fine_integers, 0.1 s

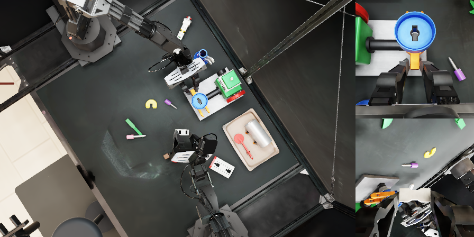R 96 -53 115, 18 82 -54, -69 50 52, 45. L 214 55 63, -4 -55 -83, -100 5 1, 16. Camera 92 -31 1059, 2 3 -100, 84 -55 0
9563,-5251,11451,-7990,22437,11010,4533,21350,5548,6274,18360,-19204,5395,1582

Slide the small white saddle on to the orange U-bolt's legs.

13371,-5155,13891,-2763,24626,12171,0,21246,5265,6277,18366,-19170,5463,0
